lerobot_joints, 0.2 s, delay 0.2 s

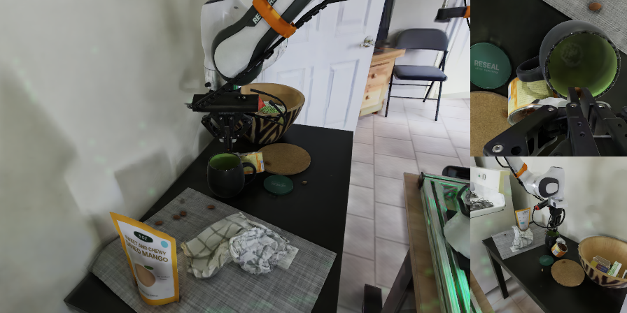R joints 20 19 -21 -119 7 139 65, 592 -9 147, 3 -3 -100, 95 33 2, 10. Camera 296 565 531, 36 -75 -55, -91 -41 -4
{"j1.pos": 20.1, "j2.pos": 19.0, "j3.pos": -21.0, "j4.pos": -119.1, "j5.pos": 7.1, "j6.pos": 138.7, "j7.pos": 65.4, "grip.pos": 11}

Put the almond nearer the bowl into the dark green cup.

{"j1.pos": 20.0, "j2.pos": 20.6, "j3.pos": -20.2, "j4.pos": -116.6, "j5.pos": 8.9, "j6.pos": 135.9, "j7.pos": 66.2, "grip.pos": 0}
